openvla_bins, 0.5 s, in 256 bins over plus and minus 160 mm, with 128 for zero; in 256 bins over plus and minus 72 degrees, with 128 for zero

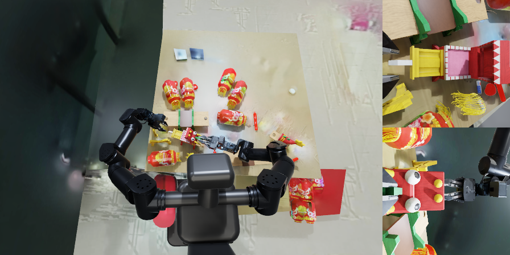R 61 78 1227, -94 -26 24, 33 -90 30, 10. L -182 2 1253, 55 44 71, -33 90 -30, 29. Camera 1326, -1 -32 -95

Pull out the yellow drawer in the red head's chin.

129 129 129 130 124 129 0 128 128 128 128 128 128 70
